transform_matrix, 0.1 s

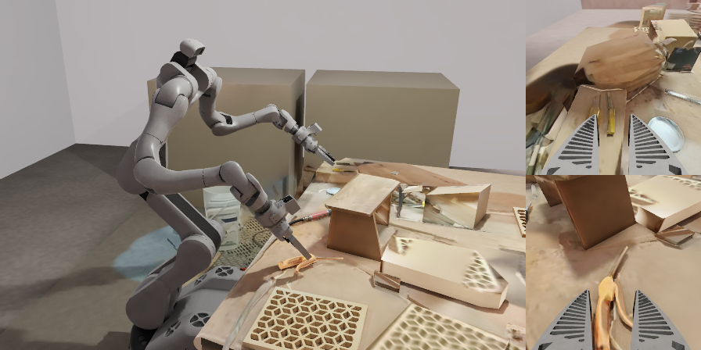R 494 -338 66, 51 33 -79, 55 -84 0, 75. L 560 518 119, 78 -2 -62, -2 -100 1, 53. Base. Camera 616 -1765 867, -17 92 -34, 98 18 0
right matrix: 0.665 0.549 0.507 0.494 0.436 -0.836 0.333 -0.338 0.607 -0.001 -0.795 0.066; gripper: 0.075
left matrix: 0.620 -0.023 0.784 0.560 -0.010 -1.000 -0.021 0.518 0.785 0.005 -0.620 0.119; gripper: 0.053
base: 0.000 0.000 0.000

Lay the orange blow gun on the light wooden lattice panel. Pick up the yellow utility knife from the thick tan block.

right matrix: 0.660 0.558 0.502 0.494 0.443 -0.830 0.340 -0.335 0.607 -0.002 -0.795 0.053; gripper: 0.077
left matrix: 0.622 -0.025 0.782 0.561 -0.011 -1.000 -0.023 0.521 0.783 0.006 -0.622 0.108; gripper: 0.049
